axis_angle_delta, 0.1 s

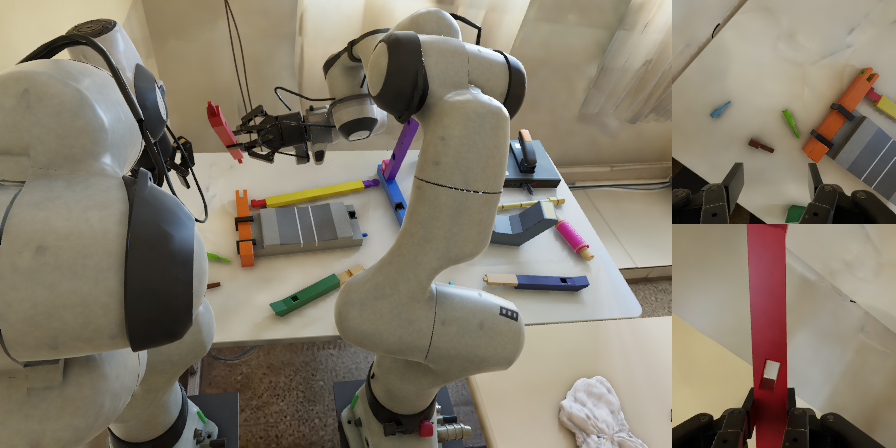R 574 82 225, -7 99 -14, -80 -14 -58, 26. L 373 186 259, 13 -12 -98, 66 -73 18, 58. Camera -317 -1 922, 66 -13 -74, -12 -99 7

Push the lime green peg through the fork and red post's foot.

right position: 0.2 -0.4 -1.2; rotation: 0.32 0.94 -0.13 7.7; gripper: 0.0
left position: 1.4 -0.3 -4.1; rotation: -0.27 0.56 0.78 6.9; gripper: 5.8
